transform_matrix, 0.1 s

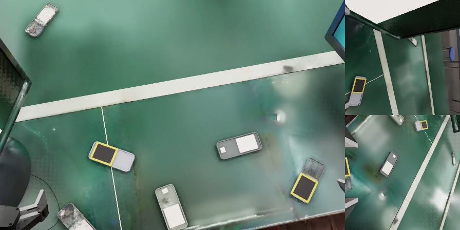R 274 -334 237, 58 45 -68, 61 -79 0, 72. L 363 332 272, 79 -22 -57, -28 -96 -1, 107. Camera 134 69 1131, 34 -7 -94, -19 -98 0
right matrix: 0.541 0.611 0.578 0.274 0.417 -0.792 0.446 -0.334 0.730 0.000 -0.683 0.237; gripper: 0.072
left matrix: 0.545 -0.276 0.792 0.363 -0.162 -0.961 -0.223 0.332 0.822 -0.006 -0.569 0.272; gripper: 0.107

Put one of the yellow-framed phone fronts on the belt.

right matrix: 0.500 0.727 0.471 0.279 0.528 -0.687 0.500 -0.334 0.687 -0.001 -0.727 0.220
